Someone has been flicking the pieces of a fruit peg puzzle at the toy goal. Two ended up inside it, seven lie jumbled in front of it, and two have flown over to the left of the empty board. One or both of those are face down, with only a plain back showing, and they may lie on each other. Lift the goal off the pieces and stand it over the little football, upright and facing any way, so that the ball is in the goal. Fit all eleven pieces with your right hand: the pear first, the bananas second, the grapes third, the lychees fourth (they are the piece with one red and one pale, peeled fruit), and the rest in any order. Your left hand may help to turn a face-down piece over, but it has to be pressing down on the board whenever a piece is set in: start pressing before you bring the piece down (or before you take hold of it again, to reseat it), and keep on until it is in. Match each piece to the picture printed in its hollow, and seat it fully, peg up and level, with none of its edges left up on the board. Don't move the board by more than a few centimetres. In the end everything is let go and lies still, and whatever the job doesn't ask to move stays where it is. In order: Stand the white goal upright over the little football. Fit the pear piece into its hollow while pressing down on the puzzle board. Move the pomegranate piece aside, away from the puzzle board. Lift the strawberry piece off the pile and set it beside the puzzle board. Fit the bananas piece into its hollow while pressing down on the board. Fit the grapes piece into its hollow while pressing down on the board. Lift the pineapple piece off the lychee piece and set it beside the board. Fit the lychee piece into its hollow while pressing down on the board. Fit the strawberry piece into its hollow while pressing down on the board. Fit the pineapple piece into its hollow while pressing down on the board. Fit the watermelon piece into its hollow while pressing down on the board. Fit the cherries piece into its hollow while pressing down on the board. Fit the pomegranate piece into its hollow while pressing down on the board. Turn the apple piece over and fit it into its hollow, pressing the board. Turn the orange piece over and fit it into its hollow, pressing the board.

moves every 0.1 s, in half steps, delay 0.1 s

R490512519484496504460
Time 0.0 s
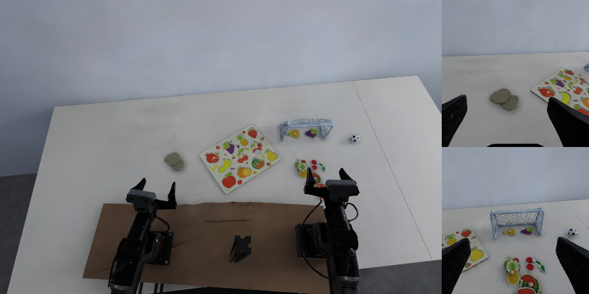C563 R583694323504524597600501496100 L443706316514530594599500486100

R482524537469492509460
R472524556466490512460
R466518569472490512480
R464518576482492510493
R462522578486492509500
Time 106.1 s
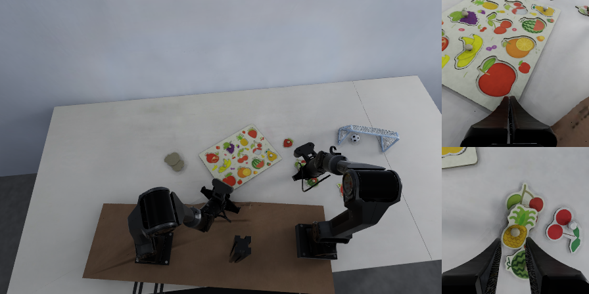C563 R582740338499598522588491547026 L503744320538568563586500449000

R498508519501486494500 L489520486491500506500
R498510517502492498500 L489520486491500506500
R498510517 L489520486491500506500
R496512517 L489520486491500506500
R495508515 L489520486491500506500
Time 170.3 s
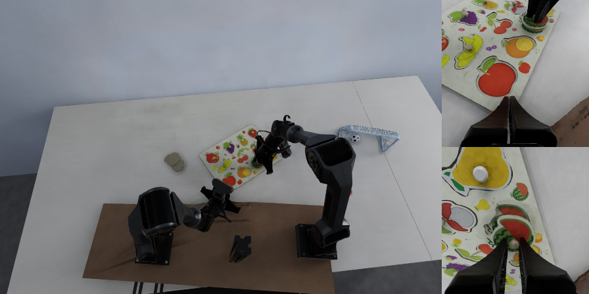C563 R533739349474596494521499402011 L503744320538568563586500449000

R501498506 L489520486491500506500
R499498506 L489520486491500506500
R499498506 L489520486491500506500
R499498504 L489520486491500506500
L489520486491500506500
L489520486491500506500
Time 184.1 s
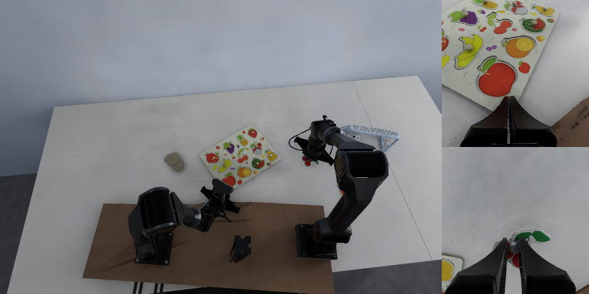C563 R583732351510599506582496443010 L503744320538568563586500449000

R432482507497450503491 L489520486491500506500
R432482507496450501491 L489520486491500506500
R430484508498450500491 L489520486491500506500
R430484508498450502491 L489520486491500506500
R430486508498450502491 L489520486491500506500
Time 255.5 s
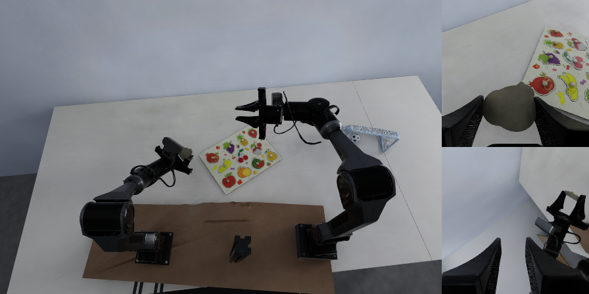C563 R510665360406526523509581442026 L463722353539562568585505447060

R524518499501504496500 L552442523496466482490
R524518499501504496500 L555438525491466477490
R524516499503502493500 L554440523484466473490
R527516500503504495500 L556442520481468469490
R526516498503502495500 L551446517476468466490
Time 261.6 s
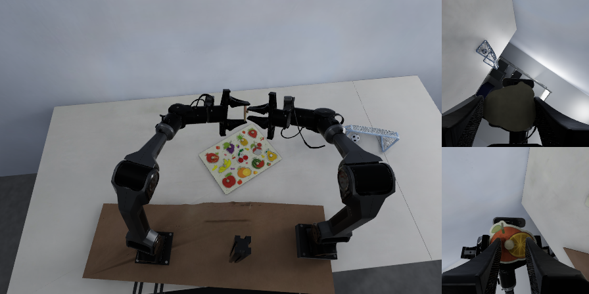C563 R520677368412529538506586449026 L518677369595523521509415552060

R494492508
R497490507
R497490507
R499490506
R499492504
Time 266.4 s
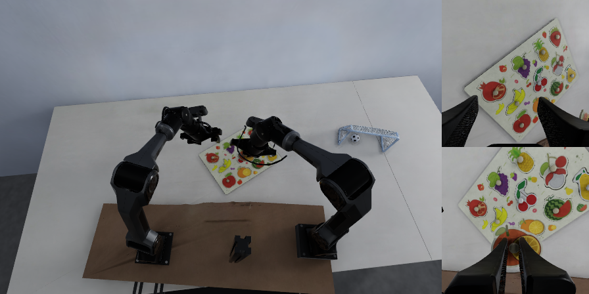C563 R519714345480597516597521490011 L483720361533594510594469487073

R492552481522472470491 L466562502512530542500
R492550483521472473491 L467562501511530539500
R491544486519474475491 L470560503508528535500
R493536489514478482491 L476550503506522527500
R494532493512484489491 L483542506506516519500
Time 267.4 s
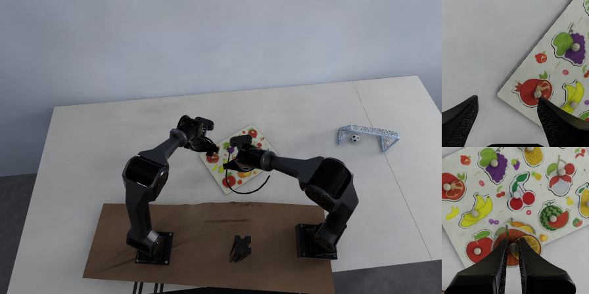C563 R518728340498596529599497516011 L475737360507599510593498463073

R497520497504494499491 L497522507503504505500
R497520497504494499491 L497522507503504505500
R497514495 L499516506505504503500
R497510497 L499510506
R497506497 L499508506
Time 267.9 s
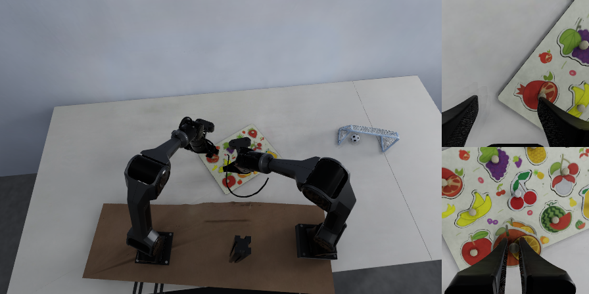C563 R518729340499595530598495518011 L475740360506599510593499462073

R497506497 L499506506
R497506497 L499504506
R497506497 L499504506
R498506498 L499504504
R498504498 L500504502
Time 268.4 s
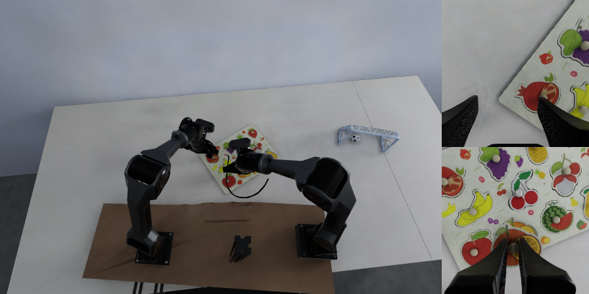C563 R517730340498595530598496519011 L475740360505599512592500461073

hold
hold
hold
hold
L500500500500498500460
L500500500498498500460
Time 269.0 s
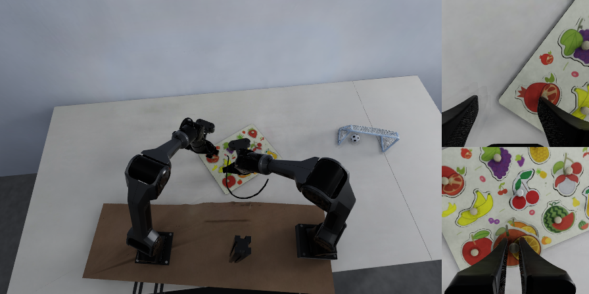C563 R517730339498595531598496519011 L475741360505599512592500461049

L500500500500498500460
L500498500500500500460
L500498500500500500473
L500498500500500500492
hold
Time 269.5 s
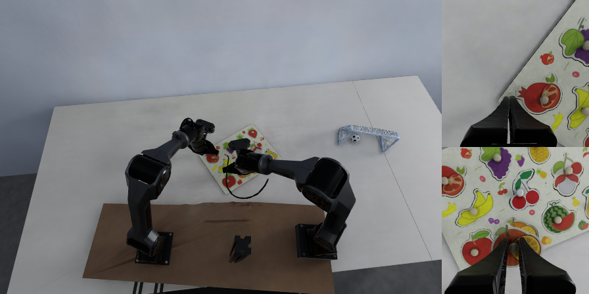C563 R517730339498595531598496519011 L475741360505599512592500461000

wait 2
L498512502
L499526504
L499530506
L499528504
L495524497498502500500
L492522492496502501500
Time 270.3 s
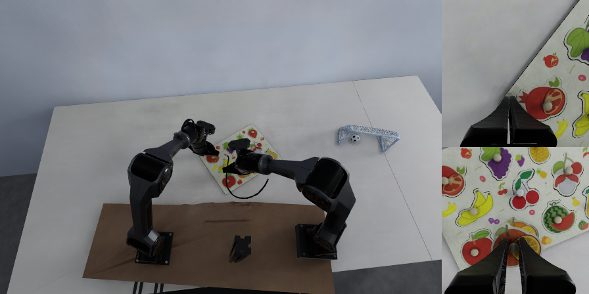C563 R517730339498595531598496519011 L475745361505599512592500461000

L491522486494502501500
L490526482493500504500
R503514503 L490524484493500504500
R505526505 L490524484492500502500
R505532505498500500491 L490524484492500502500
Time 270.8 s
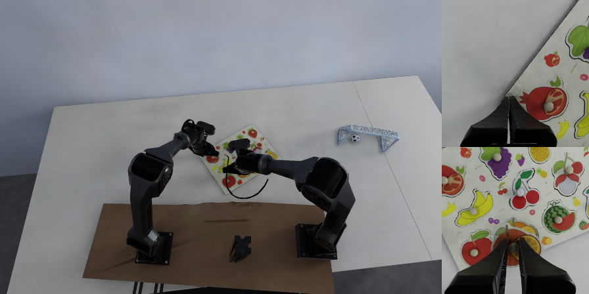C563 R517732339498595530598496520011 L475745361505599512592500460000

R505522505 L490524484492500502500
R506516507 L490524484493500504500
R506514507 L490524484493500504500
R506516507498502502491 L492522483493500504500
R506518509 L491522486492500502500
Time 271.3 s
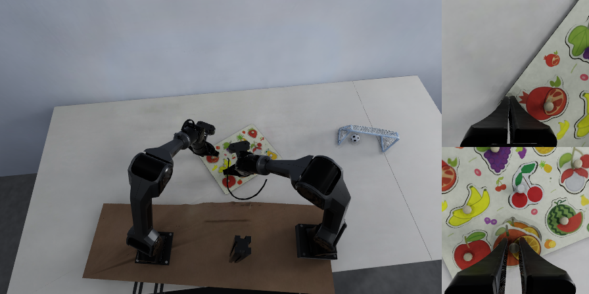C563 R518736340498596529598496520011 L475745361505599512592500460000

R506518509 L493522485492500502500
R506518507 L493522485492500502500
R505510505 L493520485493500504500
R505504505 L493522485493500504500
R503500505 L493522485493500504500
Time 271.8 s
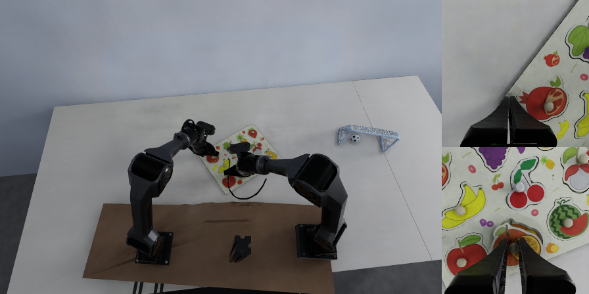C563 R518739340497596529598497520011 L475745361505599512592501460000

R503500505 L493522485492500502500
R503500505 L493522485492500502500
R503500503 L493520485492500502500
L493520485493500504500
L493522485493500504500
L493522485493500504500
L493522485492500502500
L493522485492500502500
L493522485492500502500
L493520485493500504500
R500504500498500502491 L493520485493500504500
R500510502499500504491 L493522485493500504500
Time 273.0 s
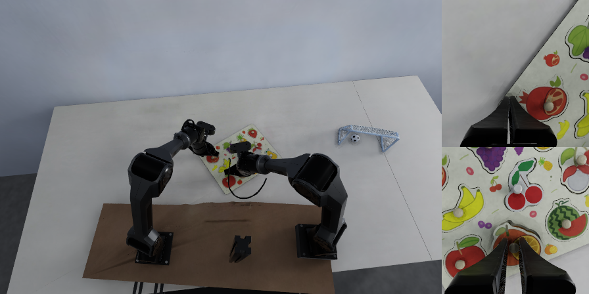C563 R519739341497596529598497519011 L475745361505599512592501460000

R502514502 L493522485492500502500
R504514501497500505491 L493520485492500502500
R502512502 L493520485492500502500
R500510500 L493522485493500504500
R500506498 L493522485493500504500
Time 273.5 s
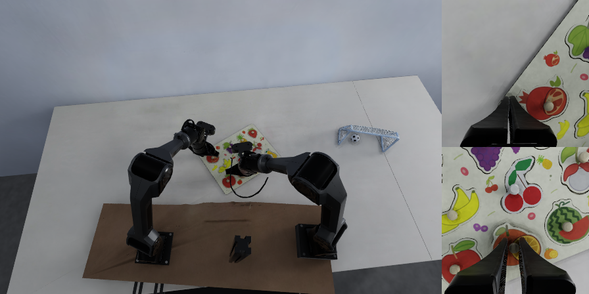C563 R519742342495596528598500519011 L475745361505599512592501460000

R499504496 L493522485492500502500
L493522485492500502500
L493522485492500502500
L493520485493500504500
L493522485493500504500
L493522485492500502500
L493522485492500502500
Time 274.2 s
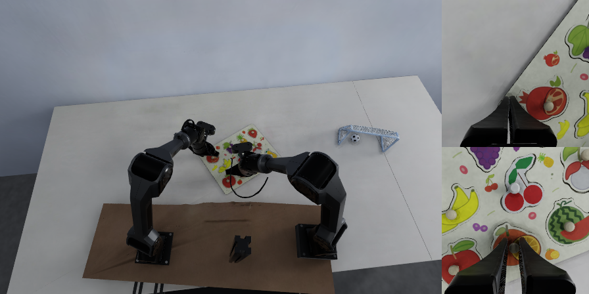C563 R519742341494596528598500519011 L475745361505599512592501460000

L493522485492500502500
L493520485493500504500
L493522485493500504500
L493522485492500502500
L493520485492498502500
L493522485492498502500
L493522485493500504500
R498502500 L493522485493500504500
R498504500 L493522485492500502500
R498506500 L493520485492498502500
R498506500 L493522485492498502500
R498504502 L493522485493500504500
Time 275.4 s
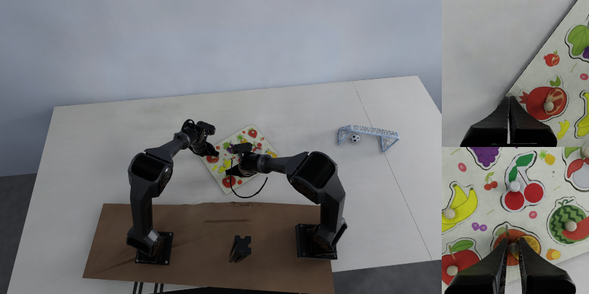C563 R519743341494596527598500519011 L475745361505599512592501460000

L493520485493500504500
L493520485492500502500
L493522485492498502500
L493522485492498502500
L493522485493498504500
L493522485493500504500
L493522485492500502500
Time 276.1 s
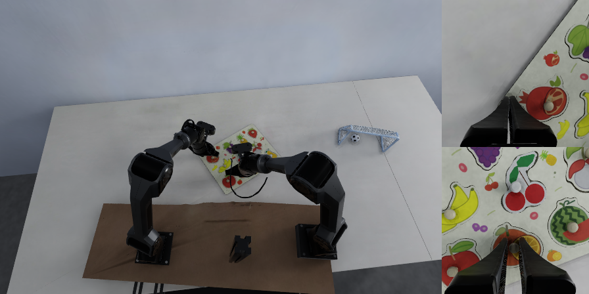C563 R519743341494596528598500520011 L475745361505599512592501460000

L493522485492500502500
L493522485492500502500
L493522485493500504500
L493522485493500504500
L493522485492498502500
R500500500500500500517 L493522485492498502500
R500500500500500500517 L493522485492500502500
R500500500500500500511 L493522485493500504500
L493522485493500504500
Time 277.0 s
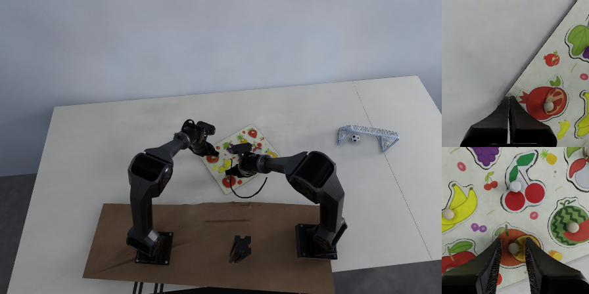C563 R519744341494596528598500520026 L475745361505599512592501460000

L493522485492498502500
L493522485492498502500
R500476500 L495496487494500501500
R502454500 L496470491
R506436499502496500500 L492448490496500501500
R508426498502492500500 L488428492
R512424497502486502500 L480412494
R518426496503482503500 L470410493507502496500
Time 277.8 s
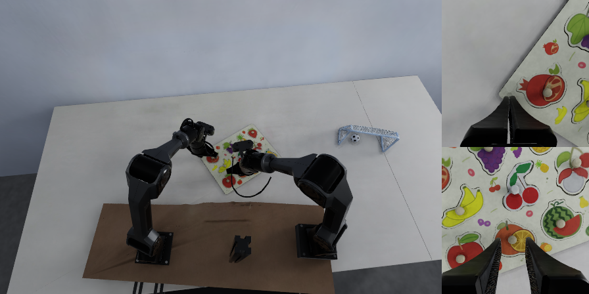C563 R520734341493596528597500524026 L473739357503600508591501459000

R523428491503478503500 L459420483506502499500
R529436485502474502500 L453432474
R535440482504472501500 L447440467
R535440482505470503500 L445444465
R524458486505480503500 L464456477
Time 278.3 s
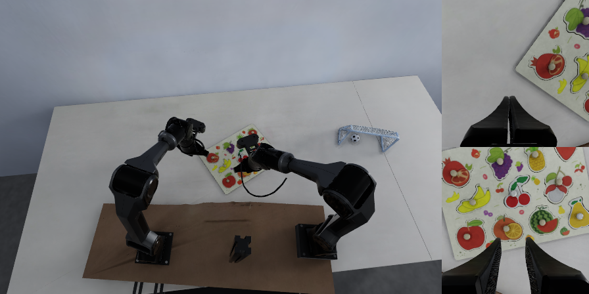C563 R526720339485594530591501542026 L462727351502600509591502459000

R520462487505482503500 L468460478
R522464487507482503500 L471462480
R522462487507480503500 L468462478
R516474490505486503500 L480468486
R512478491505490503500 L485470489
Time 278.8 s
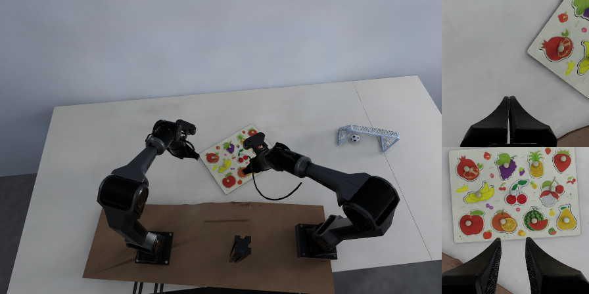C563 R529715338480593531586501552026 L456724348502600509591502458000

R512478491505492503500 L487472489503498495500
R510478492505490503500 L485472489505498495500
R508478492505492503500 L488472490505498495500
R508480492505492503500 L488472492505498497500
R509482494505492503500 L490472492
